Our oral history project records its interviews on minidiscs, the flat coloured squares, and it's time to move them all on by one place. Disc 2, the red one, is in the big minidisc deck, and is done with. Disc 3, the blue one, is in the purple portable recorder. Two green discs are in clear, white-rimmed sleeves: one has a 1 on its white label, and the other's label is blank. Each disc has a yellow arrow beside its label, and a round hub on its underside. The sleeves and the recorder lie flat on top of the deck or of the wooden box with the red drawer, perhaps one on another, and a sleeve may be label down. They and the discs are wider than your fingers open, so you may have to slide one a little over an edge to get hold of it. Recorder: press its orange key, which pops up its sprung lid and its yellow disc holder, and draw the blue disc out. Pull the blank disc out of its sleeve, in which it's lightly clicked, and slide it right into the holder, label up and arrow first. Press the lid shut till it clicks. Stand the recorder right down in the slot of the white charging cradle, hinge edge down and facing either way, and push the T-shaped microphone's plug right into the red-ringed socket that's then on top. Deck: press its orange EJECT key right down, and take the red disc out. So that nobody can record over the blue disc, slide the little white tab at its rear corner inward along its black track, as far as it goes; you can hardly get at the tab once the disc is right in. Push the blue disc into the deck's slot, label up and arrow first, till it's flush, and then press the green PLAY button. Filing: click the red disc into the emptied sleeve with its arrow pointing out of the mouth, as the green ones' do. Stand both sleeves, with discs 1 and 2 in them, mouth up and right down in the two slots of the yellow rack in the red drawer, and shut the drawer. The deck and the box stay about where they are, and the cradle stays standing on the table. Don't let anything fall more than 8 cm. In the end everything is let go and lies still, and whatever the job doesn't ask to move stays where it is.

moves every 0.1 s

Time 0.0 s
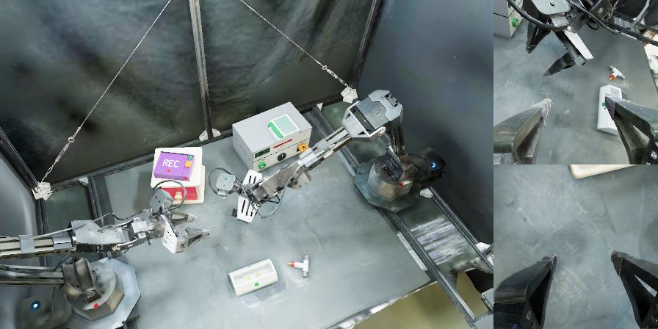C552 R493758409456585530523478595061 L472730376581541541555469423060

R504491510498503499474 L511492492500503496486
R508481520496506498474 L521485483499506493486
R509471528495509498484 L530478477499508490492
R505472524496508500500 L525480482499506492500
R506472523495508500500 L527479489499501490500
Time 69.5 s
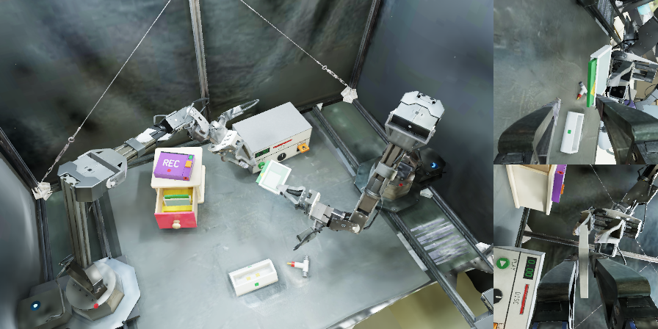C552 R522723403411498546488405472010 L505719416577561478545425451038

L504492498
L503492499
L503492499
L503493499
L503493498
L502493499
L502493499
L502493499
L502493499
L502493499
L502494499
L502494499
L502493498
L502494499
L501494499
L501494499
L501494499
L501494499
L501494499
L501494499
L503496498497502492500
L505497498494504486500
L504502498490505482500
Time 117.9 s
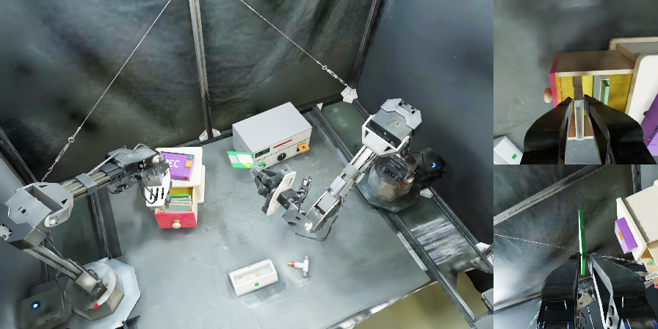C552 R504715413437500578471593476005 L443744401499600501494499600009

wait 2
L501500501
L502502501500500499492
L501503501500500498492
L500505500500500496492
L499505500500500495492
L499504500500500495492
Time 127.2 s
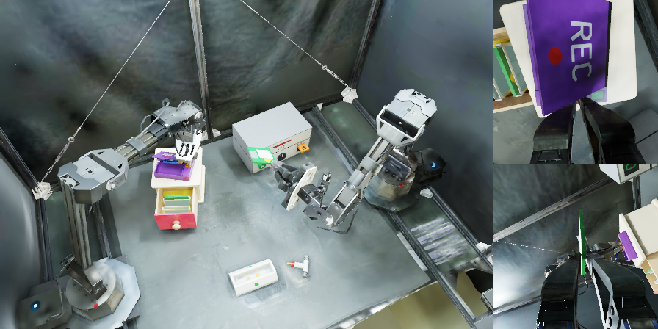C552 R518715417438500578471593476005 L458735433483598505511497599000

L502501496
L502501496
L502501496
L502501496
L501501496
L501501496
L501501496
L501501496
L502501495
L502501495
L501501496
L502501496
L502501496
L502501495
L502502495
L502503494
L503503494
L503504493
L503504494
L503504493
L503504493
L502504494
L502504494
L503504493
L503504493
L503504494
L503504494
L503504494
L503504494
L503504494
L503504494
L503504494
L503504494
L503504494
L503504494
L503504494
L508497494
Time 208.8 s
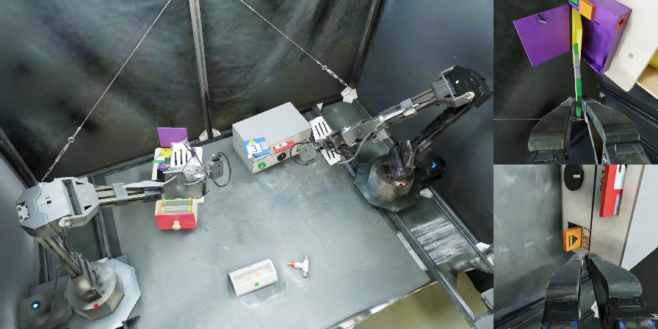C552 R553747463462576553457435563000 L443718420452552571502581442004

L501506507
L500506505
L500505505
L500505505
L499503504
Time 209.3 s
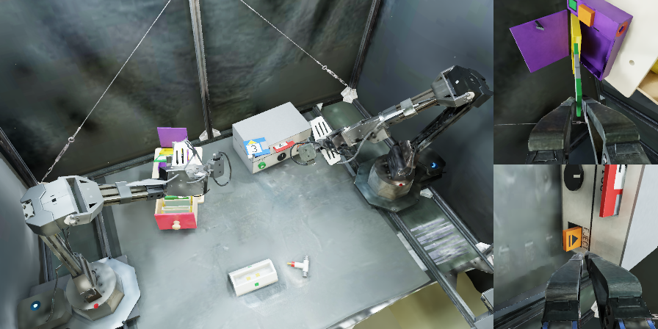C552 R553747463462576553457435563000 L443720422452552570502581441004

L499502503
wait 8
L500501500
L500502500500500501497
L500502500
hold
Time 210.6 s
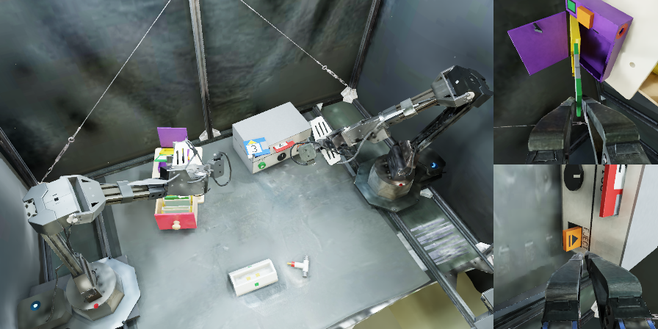C552 R553747463462576553457435563000 L443721423452552570501581441004

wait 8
L500501501
L500503502
L500503503
L500503504
L499502504
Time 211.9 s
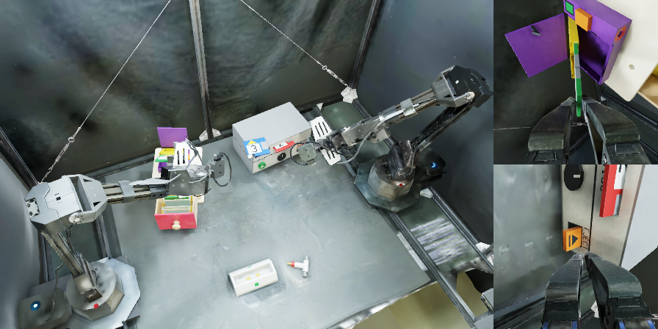C552 R553747463462576553457435563000 L443722424451552570500580441004

L500502504
L500502504
L500502504
L500502504
L500502504
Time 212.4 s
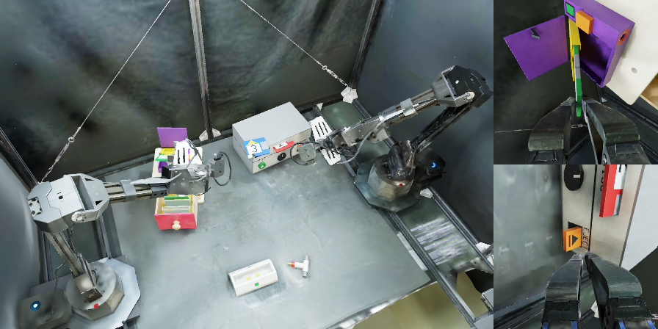C552 R553747463462576553457435563000 L443722425451552570500580441004

L500502504
L501502504
L501501503
hold
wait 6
L501503503
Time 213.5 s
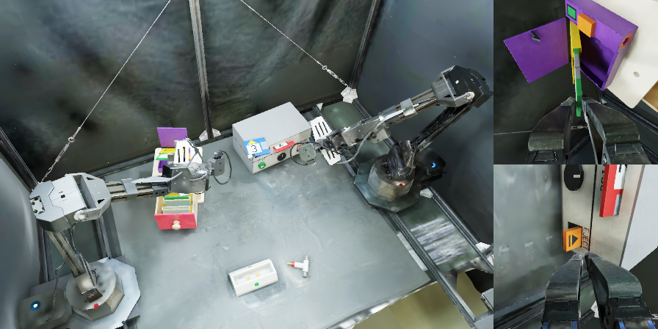C552 R553747463462576553457435563000 L443723426451552570501581441004

L501505507501500500497
L500507509
L500507509
L500507509
L500506508
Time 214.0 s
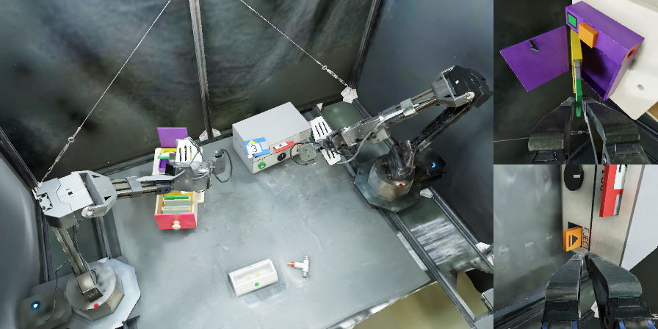C552 R553747463462576553457435563000 L443726430451551571501581442004

L500504506
L500505506
L500505506
L500504505
L500503504
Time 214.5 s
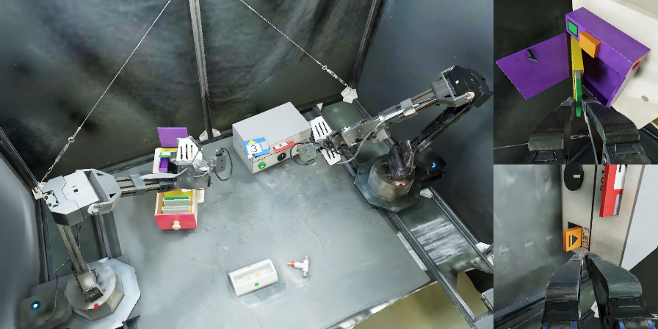C552 R553747463462576553457435563000 L444728433451551571501581442004

L500503504
L500502502
hold
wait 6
L499500500500500501521
L500500500500500501521
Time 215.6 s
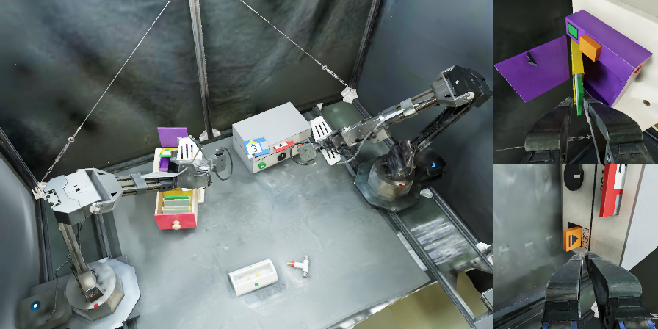C552 R553747463462576553457435563000 L444728434451551571501581442008

L500500500500500500515
hold
hold
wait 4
L502496497494498498500
L505492494489497495500
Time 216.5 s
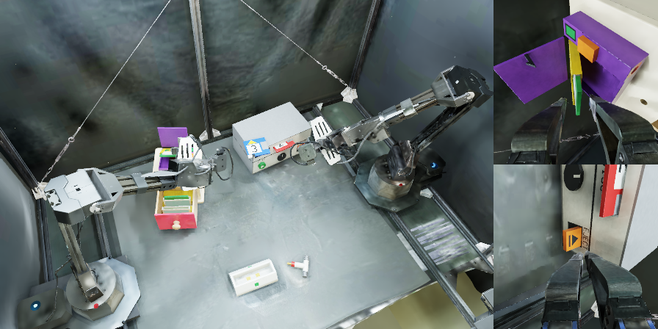C552 R553747463462576553457435563000 L444728433451555568502578438023

L506488493485496493500
L505486492484495492500
L505485492484494492500
L505485492484494492500
L506486491484495491500
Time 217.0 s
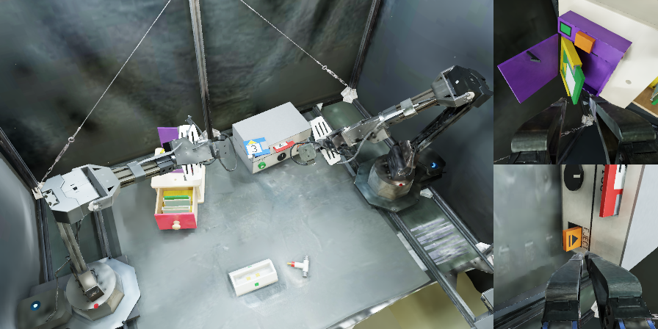C552 R553747463462576553457435563000 L447724430453574548515560422023

L506487492484495492500
L504492495489497495500
L503497497495499498500
hold
L502501499
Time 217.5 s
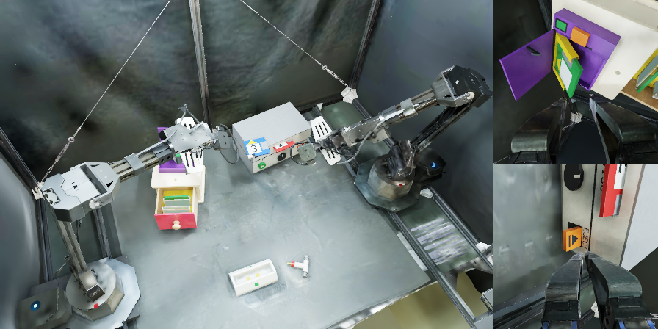C552 R553747463462576553457435563000 L448721428456581538522551417023

hold
hold
hold
hold
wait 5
R490496491506501504527 L500487508498499492477
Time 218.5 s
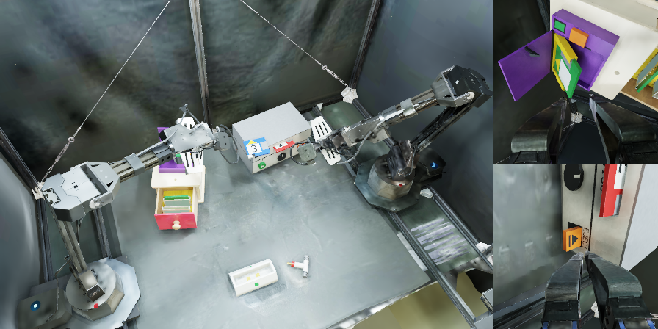C552 R553747463462575554458434563004 L448721428457582537522549416017

R481492483512503508527 L499474515497499485477
R481492482512500506520 L497475515498498486489
R477489480515500507500 L494473518498497484500
R474487480517503510500 L498472520498498480500
R469485473520503511500 L497472523497498477500
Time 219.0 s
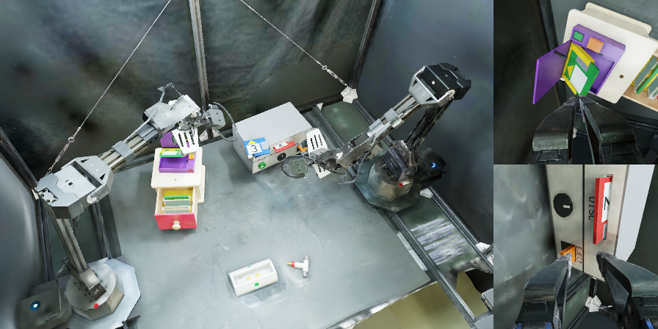C552 R544745455458558569470419550027 L449713435477592531533537413000

R468484472521503512500 L495473525497497476500
R479488482514502508500 L497477525497497475500
R489493491507500504500 L499483524497497476500
R496496499 L499490524497498476500
R498496500 L500494524496498476500
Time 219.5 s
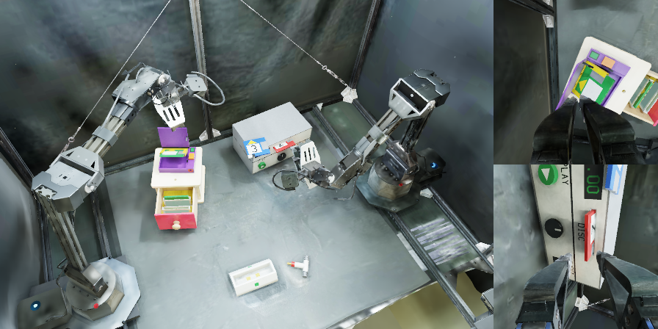C552 R538742449455544578477410538027 L448706445509596525545518413000

R498497500 L500499525496498476500
R498497500 L500503525496498476500
R498497500 L500516519497498480500
R499496500 L501526513498498484500
R499496500 L502532501498499490500
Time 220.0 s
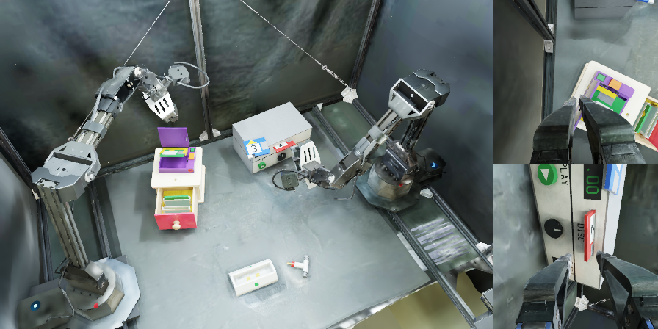C552 R538742449455544578477410538027 L447712453535591521550501413000

R499497499 L502534493498499495500
R499497499 L502522483
R499498499 L501508475
R499498499 L501499471
R499497499 L503500469
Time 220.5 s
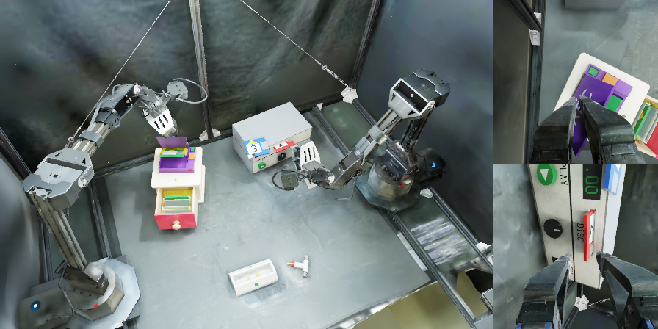C552 R538742449455544578478410538027 L447720447537591520551498414000

R499498500 L504505470
R499498499 L504508471
R499497499 L504512473
R499498499 L505515474
R499498499 L504518478
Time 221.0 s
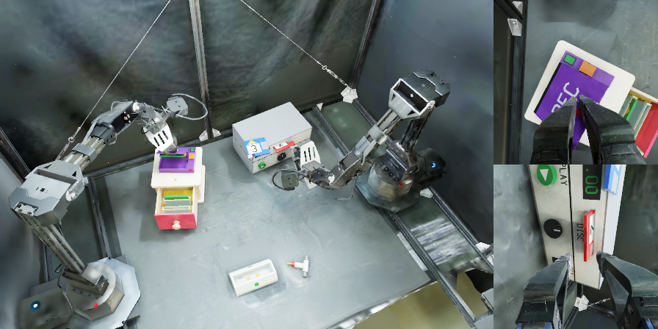C552 R538742449455544578478410538027 L448725436537591520551498414000

R499498499 L504519481
R499498499 L503514486
R499498500 L503513489
L503513491
L504513491
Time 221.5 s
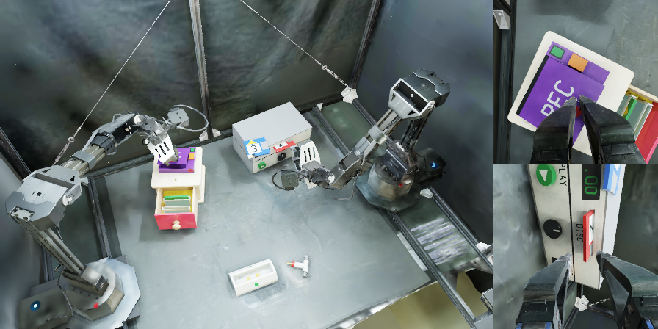C552 R538742449455544578478410538027 L448731432537590521551499414000

L504511492
L503509493
L503509493
L503509493
L503510494
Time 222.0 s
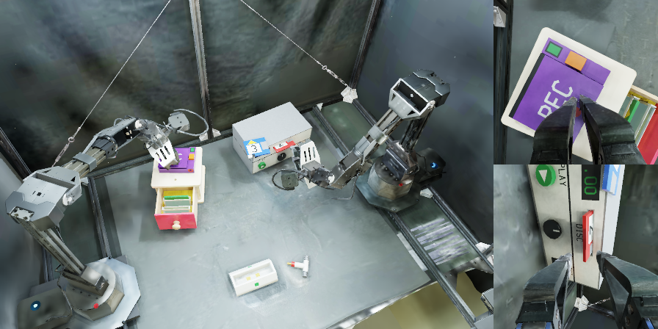C552 R538742449455543578478410537027 L448734431538590521551499414000

L503511493
L503509494
L503506494
L502505495
L502505495
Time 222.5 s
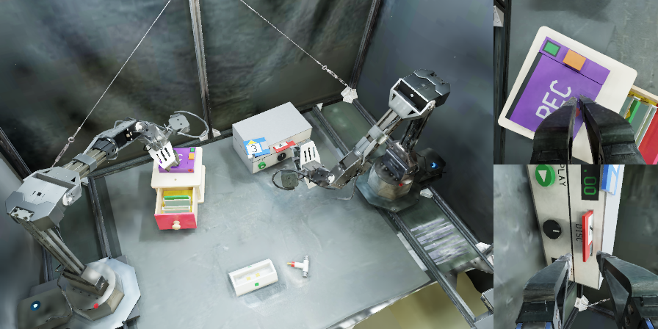C552 R538741449455543578478410538027 L448735431538590521551499414000

L503504496
L503504496
L503504496
L503504496
L502505495
L501505496
L501504496
L501504496
L501504496
L501504496
L501504496
L501504496
L500503497
L500503497
L500503497
L500503497
L501504497
L500503498
L500503498
L500503498
L501503497
L501503497
L500504498
R498501502506500504500 L500491498499500500540
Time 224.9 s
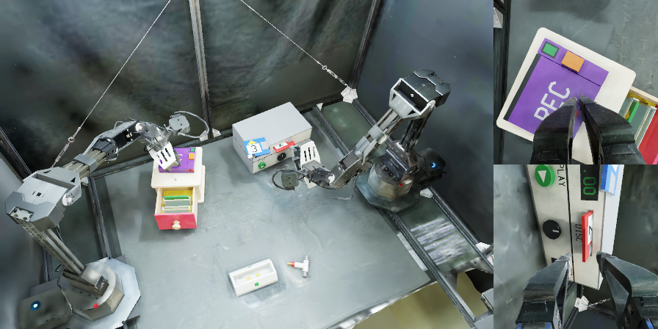C552 R537741449454542578480409537027 L449735430539590521551499414004

R497503504513501507500 L501478499500500500540
R498505505517501508500 L501469500500500500532
R499506506517500507500 L500463506503499499512
R500505505514499504500 L499465508504499499500
R500506505515500505500 L499475508504499499500
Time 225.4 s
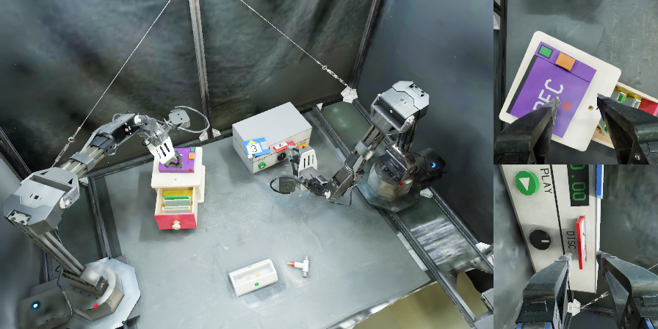C552 R535742451451520585493402519027 L449729429538591518549496413041

R500506506518501507500 L499482507504499499500
R499505509516500506500 L499486507503498499500
R497503509512500504500 L499486507503498499500
R498502509507501502500 L499486507504498499500
R499501509504501501500 L499487507504499499500
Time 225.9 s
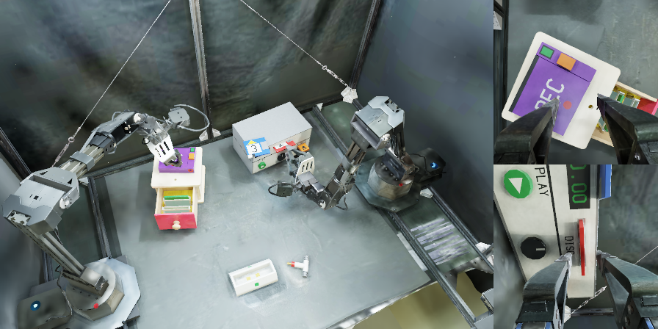C552 R534743454450501587500400501027 L449728429538591518550496413041

R499501509 L500487506504499499500
R500501508 L500487506503499499500
R500501509 L500487506503499499500
R499502509 L499488507503499499500
R500502508 L499487507504498498500
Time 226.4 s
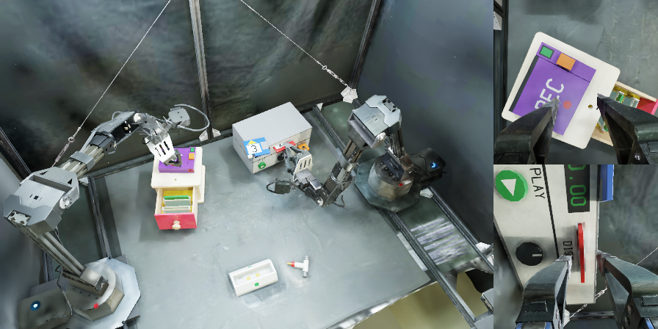C552 R532743457450500587501400500027 L449728429538591518550496413041

R501502506 L500489507504498499500
R502502503 L500488507504499499500
R502502502 L499488506503499499500
R503502503 L499488506503499499500
R503502503 L499489506503499499500
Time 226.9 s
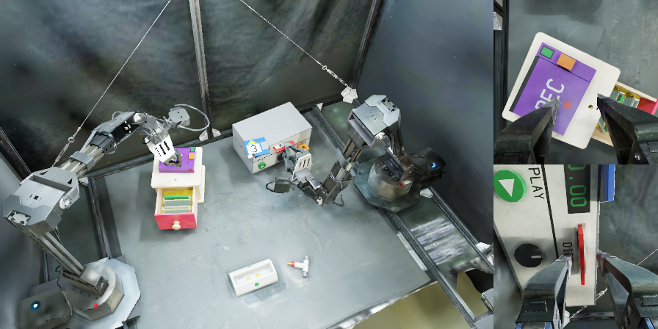C552 R532743457450500587501400500027 L449727429537591518550497413041

R502502502 L499488507504498498500
R503503502 L499488507504498498500
R503502502 L499488506503498499500
R503503503 L499489506503499499500
R503503503 L499489506503499499500
R503502503 L499489506503499499500
R503502503 L499489506503499499500
R503502503 L499488506503499499500
R503502503 L499489506503499499500
R503502503 L499489506503499499500
R503502502 L499489507503499499500
R502502502 L499489507503499499500
R502502502 L499489507503499499500
R502502502 L499489507504498499500
R503501502 L499489507504498499500
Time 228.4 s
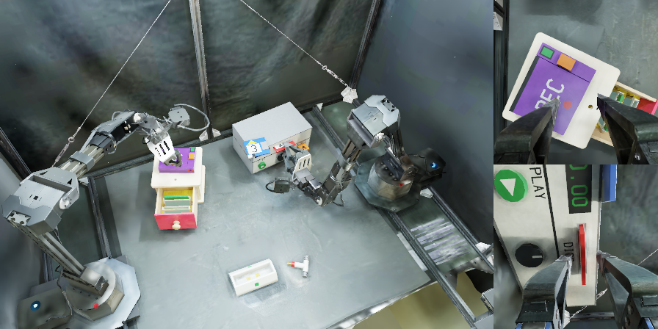C552 R532743457450500587501400500027 L449727429538591518550497413041

R502501502 L499489507504499499500
R502501502 L499489505503499499500
R502501502 L499490505503499499500
R502501502 L499490505503499499500
R502501502 L499489506503499499500
R502501502 L499489506503499499500
R502501501 L499490505503499499500
R502501501 L499489506503499499500
R502501501 L499489506503499499500
R502501501 L499489506503499499500
R502501501 L499489506503499499500
R502500501 L499489506503499499500
L499489506503499499500
L499489506503499499500
L499490505503499499500
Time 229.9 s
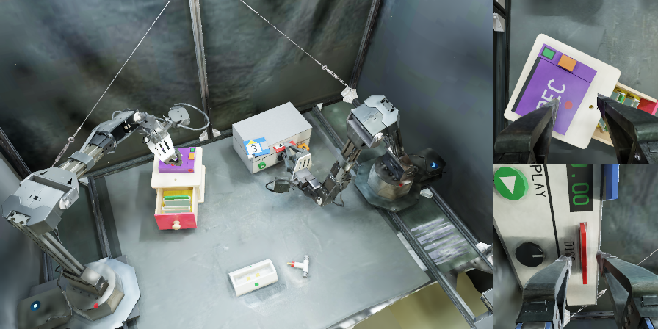C552 R532744458451500587501400500027 L449727429538591518550497413041

L499491505503499499500
L499491505503499499500
L499492505502499499500
L499492505502499499500
L499491505503499499500
L499492505502499499500
L499492505502499499500
L499492505502499499500
L499491505503499499500
L499491505503499499500
L499492505502499499500
L499492505
R500500500500500500473 L499492505
R500500500500500500474 L499492505503498499500
R500500500500500500486 L499492505503498499500
L499493505
